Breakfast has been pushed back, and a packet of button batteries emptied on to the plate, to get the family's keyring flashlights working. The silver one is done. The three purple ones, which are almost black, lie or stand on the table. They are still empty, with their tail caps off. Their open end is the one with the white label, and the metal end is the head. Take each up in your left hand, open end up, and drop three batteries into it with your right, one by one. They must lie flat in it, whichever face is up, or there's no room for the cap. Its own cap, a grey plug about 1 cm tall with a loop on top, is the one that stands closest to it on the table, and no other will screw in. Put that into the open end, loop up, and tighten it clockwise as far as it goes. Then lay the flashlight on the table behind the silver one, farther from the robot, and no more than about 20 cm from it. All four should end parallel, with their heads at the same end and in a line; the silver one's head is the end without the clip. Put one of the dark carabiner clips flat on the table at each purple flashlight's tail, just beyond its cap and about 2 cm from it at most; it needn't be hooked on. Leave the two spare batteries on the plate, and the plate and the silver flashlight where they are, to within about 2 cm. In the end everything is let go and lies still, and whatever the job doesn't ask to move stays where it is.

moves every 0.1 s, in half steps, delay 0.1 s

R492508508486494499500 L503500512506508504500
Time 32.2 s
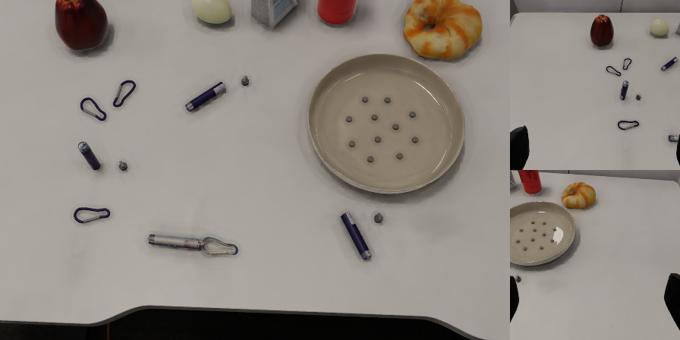C566 R576622286499549587600498502100 L426621292507557582600498493100

R492508508486494499500 L503500512506508504500
R494504506490496499500 L501498510506506502500
R498496502 L500496506
R498494502 L500496506
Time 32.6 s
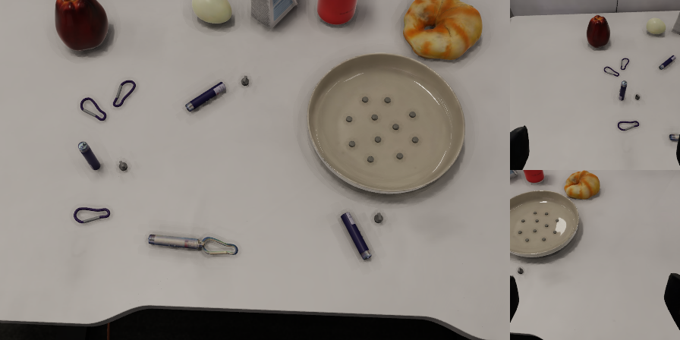C566 R576623287497554584600498504100 L426622293509556582599499489100

R498494502 L500496504
R500494502 L500496504
R502494502 L500496502
hold
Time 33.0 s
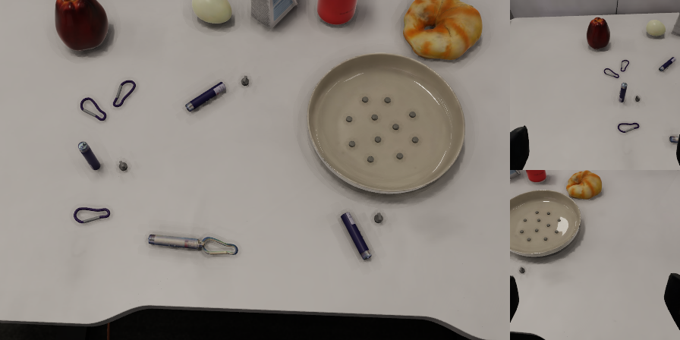C566 R575623287496554584600498505100 L426622293509555583599499490100

hold
hold
R496506506488496501493 L503500510504506504495
R496506506488496501493 L503500510504506504495
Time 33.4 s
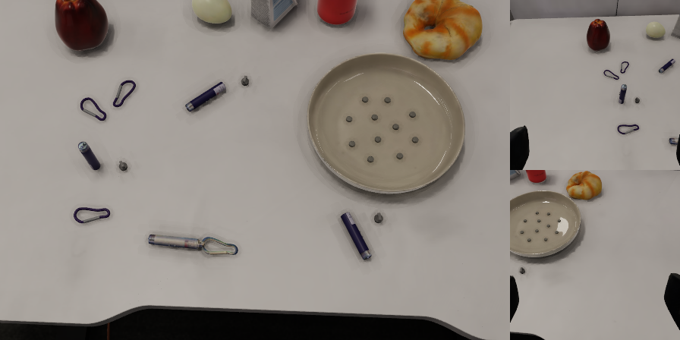C566 R575623288496555583600498506098 L426621293510554583599499489098

R496504504492498500500 L500500508504504502500
hold
hold
hold
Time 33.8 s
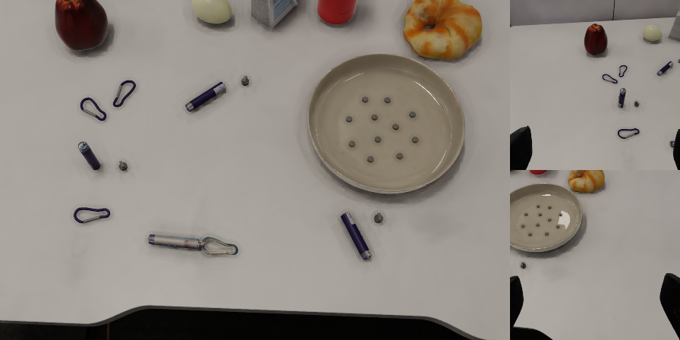C566 R575623288496558581600498507094 L426621294511553584599500487096

hold
R494506504490494499500 L502502506502504502500
R494506504490496499500 L502502506
R496504502494496500500 L502500504
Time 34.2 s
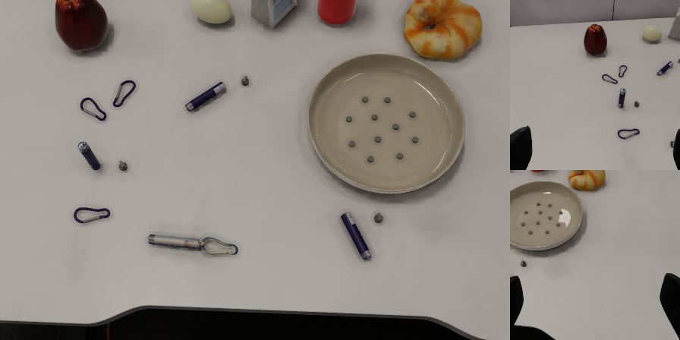C566 R574624289495561579600498508094 L427622295512552584599501486096

hold
hold
hold
hold
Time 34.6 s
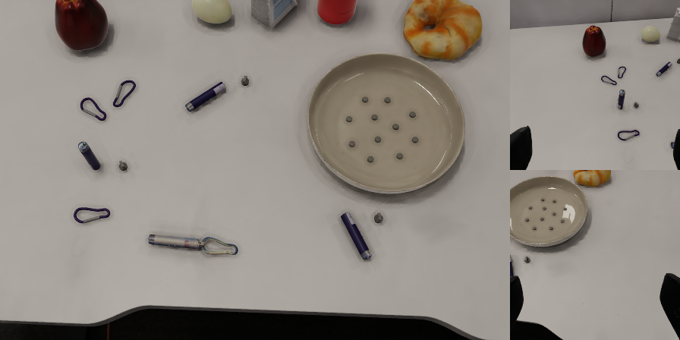C566 R574624289493561579600499509094 L427622295512552584599501486096

hold
R496508506488498497500
R496508506488498499500
R496506506492496498500
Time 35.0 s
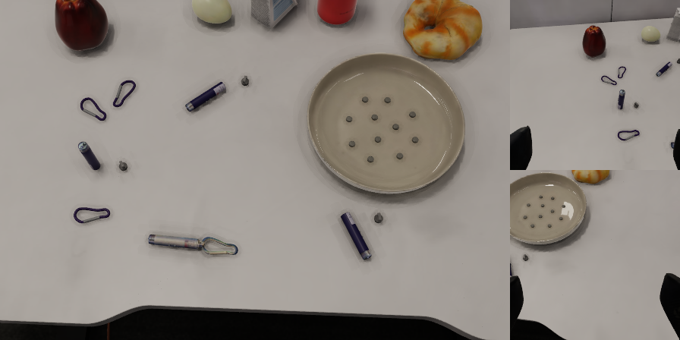C566 R574625289494564576600498509094 L427622295512552584599501486096

R496502502
hold
hold
hold
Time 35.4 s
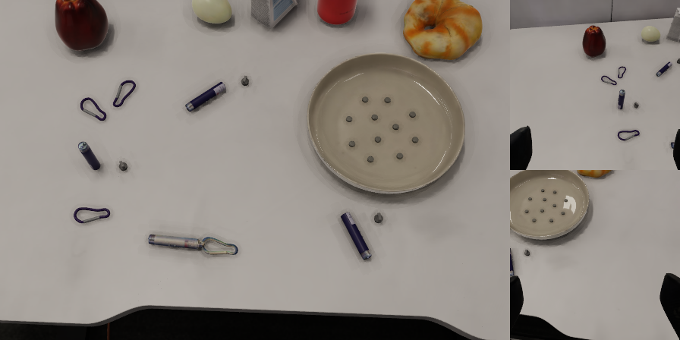C566 R574625290493565576599498511094 L427622295512552584599501486096

hold
R491508511484496497500 L507512516498500500490
R481516521470490496500 L516526533498502498490
R475520525466486494492 L523544551496502494485
R473520525468486496492 L527554559496502492490
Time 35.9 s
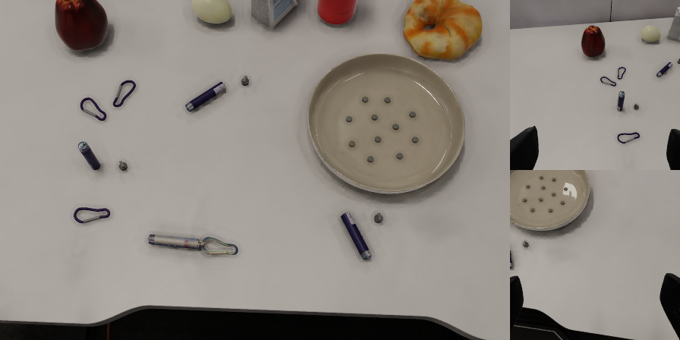C566 R572627292492575566599498515091 L428625299513553584599501485082

R475520521470488494495 L529556560495502490494
R479520523470490494494 L529558560495500486489
R481522525472492494494 L527558561497500484490
R479522525470490494500 L525560561497500484495
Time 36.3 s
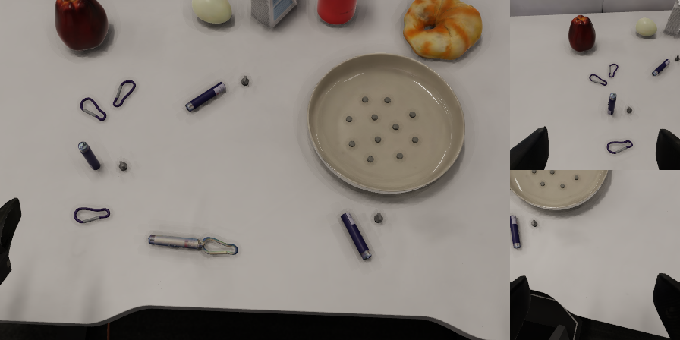C566 R568630296491584553598498521083 L433634308516555582599496484070

R485516517480492497500 L516538541499500488500
R481516519480490495494 L516538541499498488490
R475520521478488495494 L518548543497496488490
R469524528472488494500 L523562551495494486494
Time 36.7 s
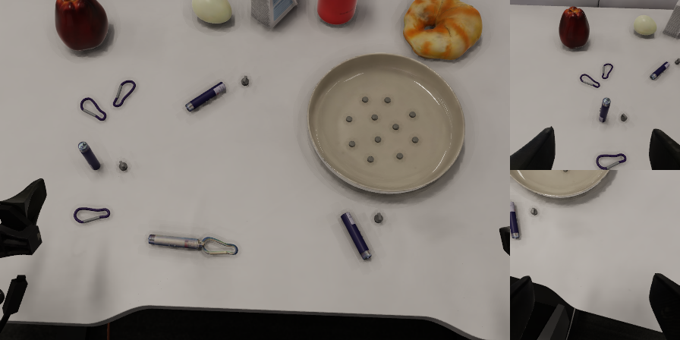C566 R565633300492592539597497526076 L436643316519556581598488485058

R479518519480490497500 L516542535497496490500
R475522523480490495491 L518532533500492492490
R481518515486492497491 L509528524498490498490
R473520525482490497494 L510546530496484504494
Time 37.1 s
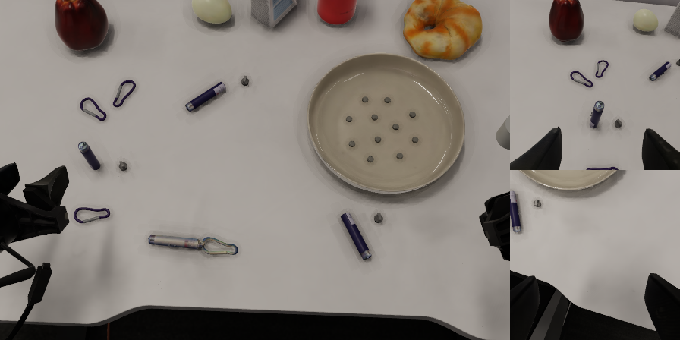C566 R562637305494596527595497531068 L440650322521557580598483487048

R470528530478490495500 L508554534496478506500
R460534544476488493489 L508552534499476510490
R455540549476486493489 L508544530505476514490
R453542553476486493494 L510536530507474516495
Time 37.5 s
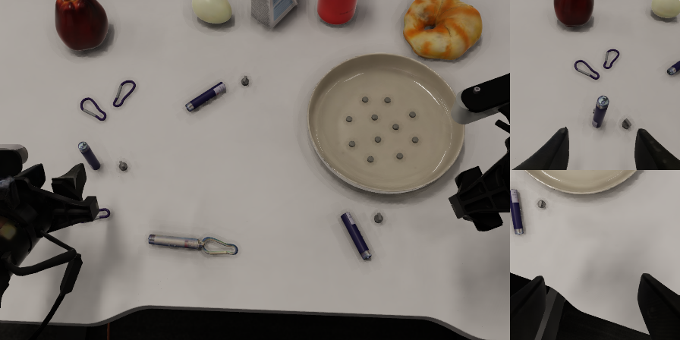C566 R557642312497599515593498536057 L442660326508561579599491497038

R464530536482490497500 L505522524509480510500
R464530536486490497489 L503514516508484508500
R460534540486490497489 L505512510508488508500
R455540549486488497493 L506514508509488510500
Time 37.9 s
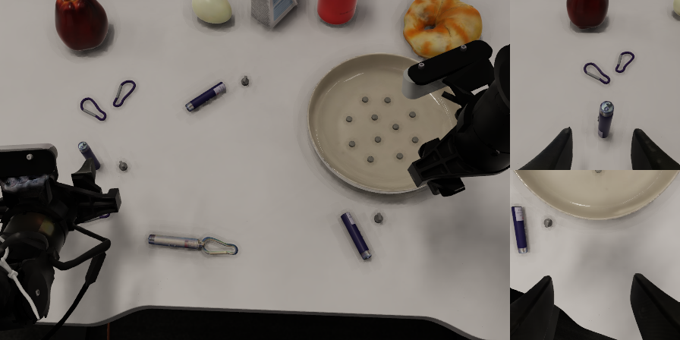C566 R550649321499600506591498541047 L443663329497557582600498505038

R466530534490492499500 L504510508506488508500
R466528536492492498489 L500504504504492504500
R460532540492492500489
R453538551492490500494
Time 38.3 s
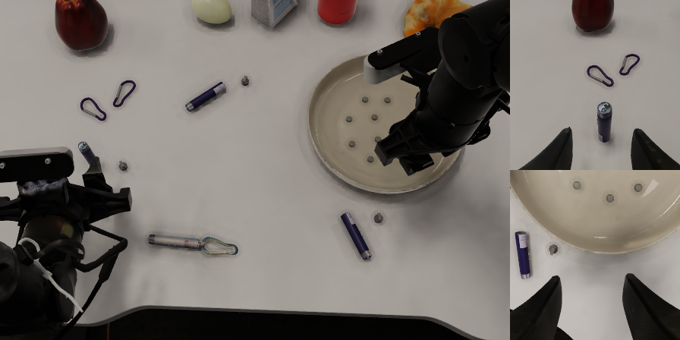C566 R544655329501600502589498545036 L444664330492555583600502508038

R464528536494492500500
R464528536494492500489
R462532540496494500489
R460534544496494500494
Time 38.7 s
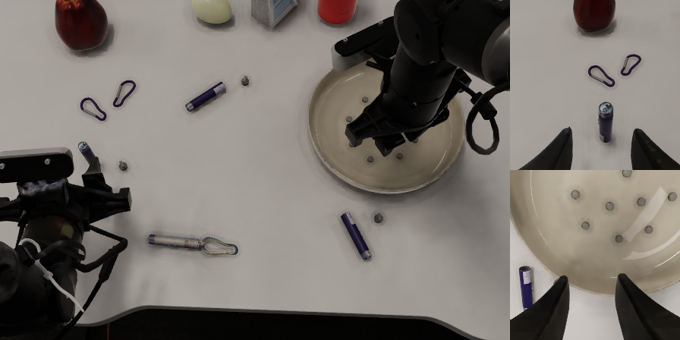C566 R538661337501600500587499548026 L443664330491555583600502509038

R468526532496494502500
R475524521
R479524515
R481524513
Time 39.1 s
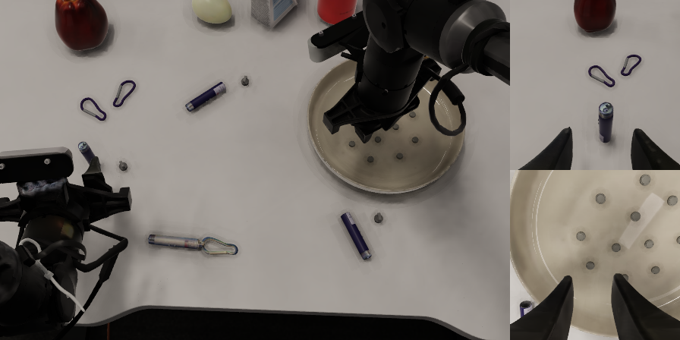C566 R534667343501600499587499550025 L443664330491555583600501509038

R483520511
R485514511
R486508509
R488508507500498502500
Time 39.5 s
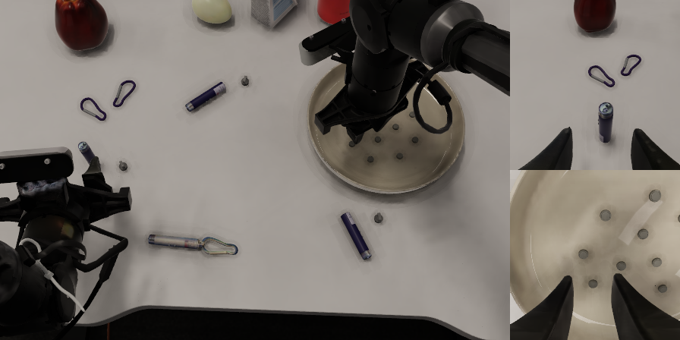C566 R532670344502600497586500551025 L443664330491555583600501509038

R490508505
R490510505
R490510505
R490506505
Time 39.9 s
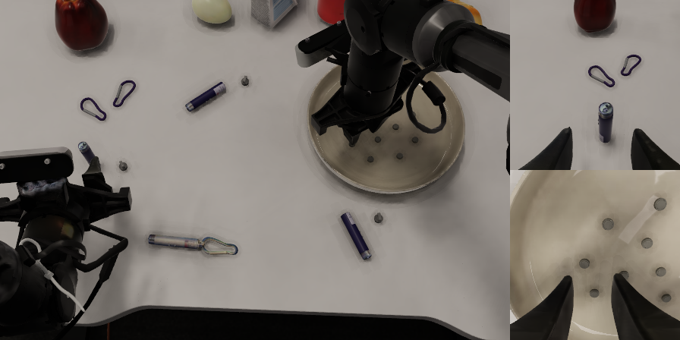C566 R532673345503600496586500551025 L443664330491555583600501509038

R490500505
R492496502
R492494502
R492494502
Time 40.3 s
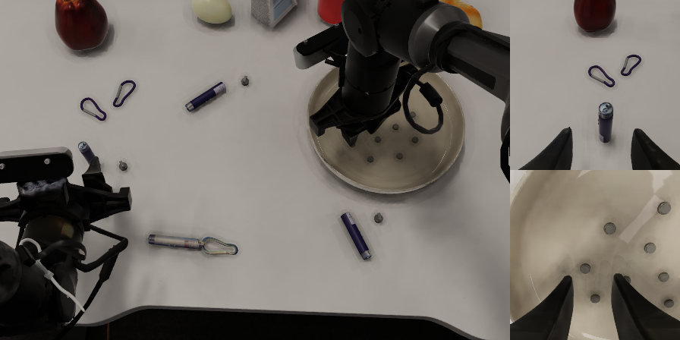C566 R531674345502600496586500551025 L443664330491555583600501509038

R492494502
R494494502
R496496500
R498496500
R498496500
hold
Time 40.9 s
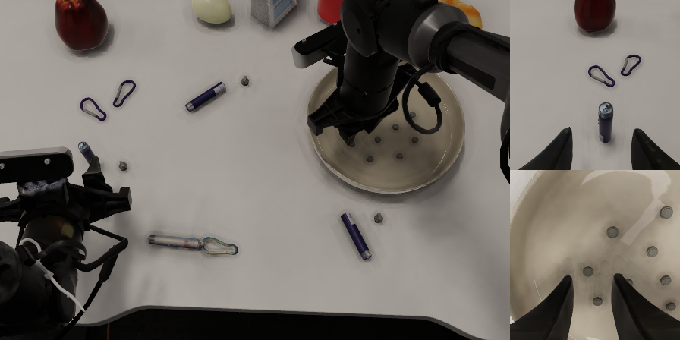C566 R531673345501600497586500551025 L443664330491555583600501509038

hold
hold
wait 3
L503516512
L503530524
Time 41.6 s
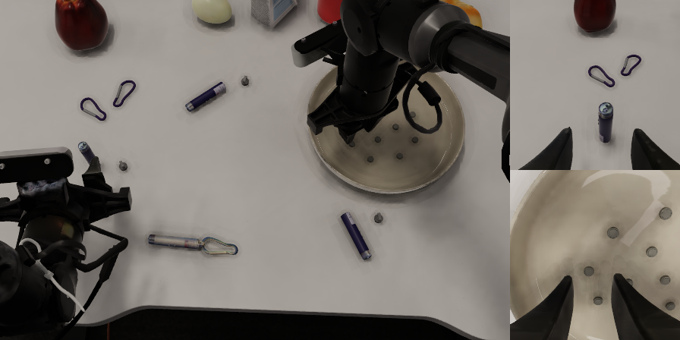C566 R531673345501600497586500551025 L443665330491555583600502510038

L504536536
L504536544
L502528540
L502520532
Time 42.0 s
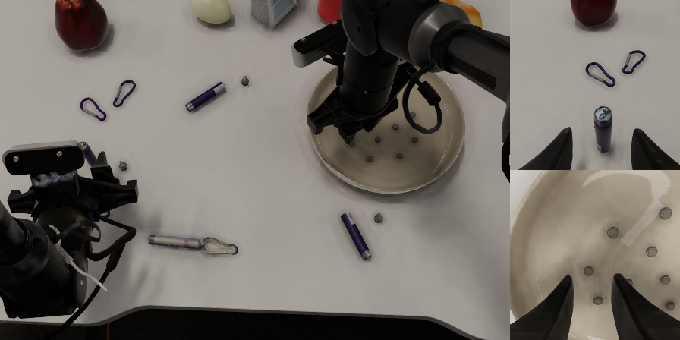C566 R531673345501600497586500551025 L444671336491555583599502510038

L501510518
L501504510
L500502504500500498462
L500500502500500498462
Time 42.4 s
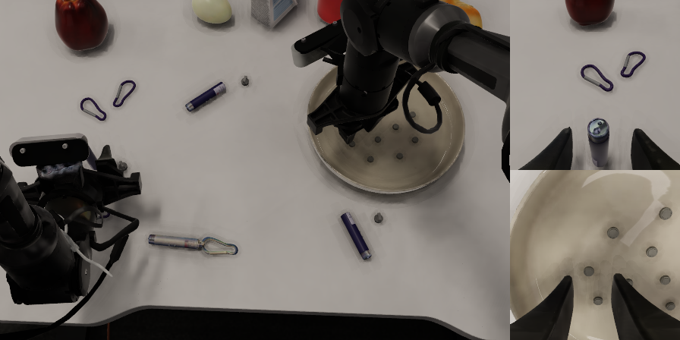C566 R531673345501600497586500551025 L444673338491555583600501510024

L500500502500500500477
L498500502500500500489
L500500502500500500490
L500500500500500500490
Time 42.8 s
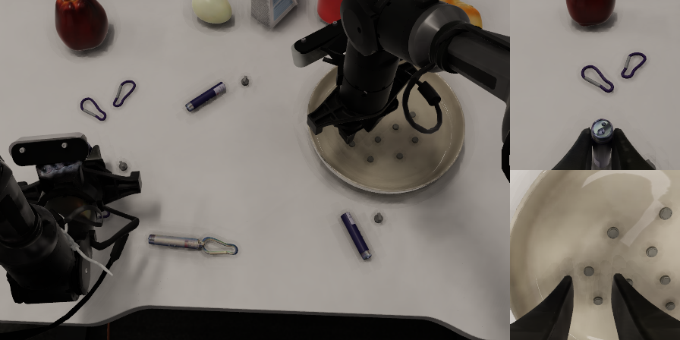C566 R531673345501600497586500551025 L444673339491555583599501510011

L500480500
L500462500
L500454498
L498460496
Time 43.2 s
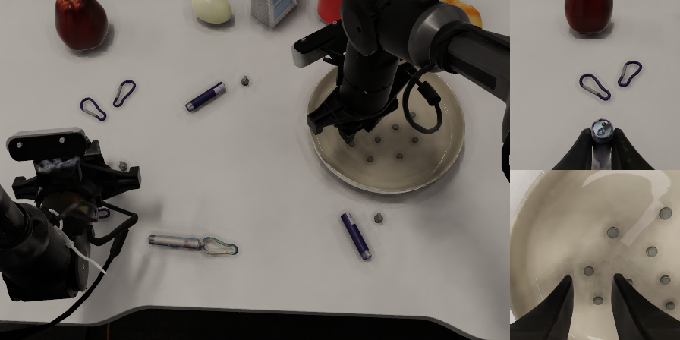C566 R531673345501600497586500551025 L444668339492553584600500509011

L498476494
L498490494
L500498496
L502500496
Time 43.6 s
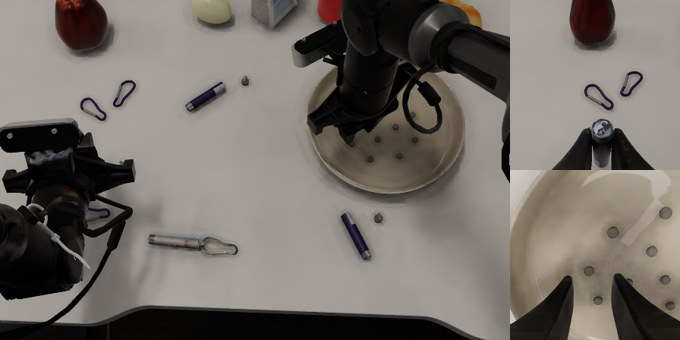C566 R531673345501600497586500551025 L444665339491554584600502510011

L502498496
hold
hold
hold
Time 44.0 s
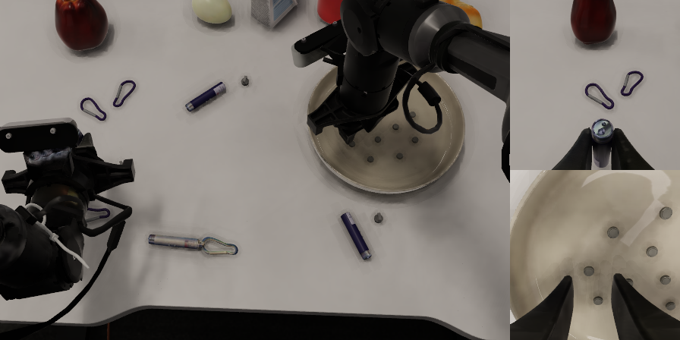C566 R531673345501600497586500551025 L443665339491554583599501510011

hold
hold
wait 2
L500502502497492486490
L500504502493484474490
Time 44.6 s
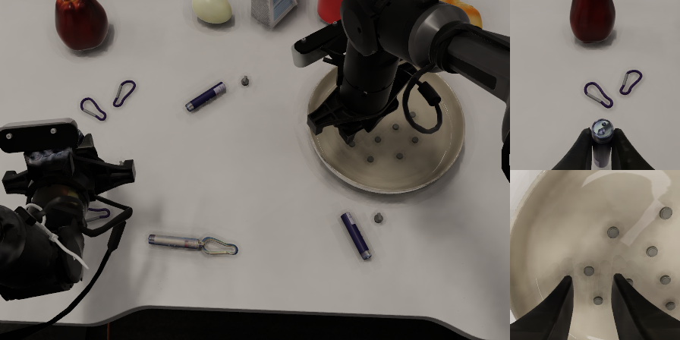C566 R531673345501600497586500551025 L444665339491555583599500510011

L498506504490476464490
L496508504488472461490
L494508504486470459490
L494508504486470459490
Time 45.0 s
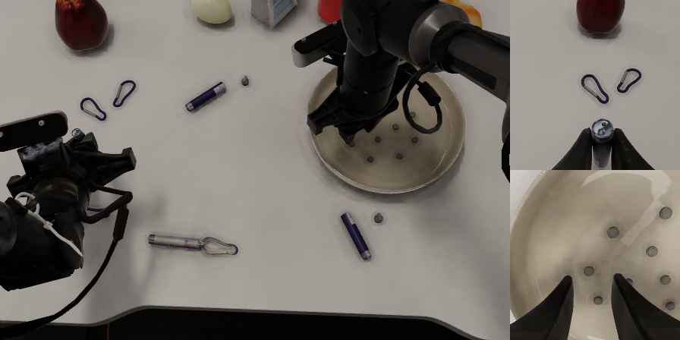C566 R531673345501600497586500551025 L444666339492562578596482523011

L494508504486470459490
L496508504486470459490
L496508504486470461490
L496506504486470461490
